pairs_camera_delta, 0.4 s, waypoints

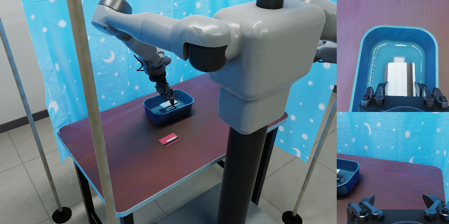R 380 -203 1424, -63 18 75, 63 -44 64, 89. L 5 -47 1454, 26 66 71, 63 44 -64, 53. Camera 865, 0 -82 -57

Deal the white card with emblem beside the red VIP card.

L: position x=+57 y=+20 z=-81 rotation rx=+0.1 ry=+0.3 rz=+0.0 grip=-7
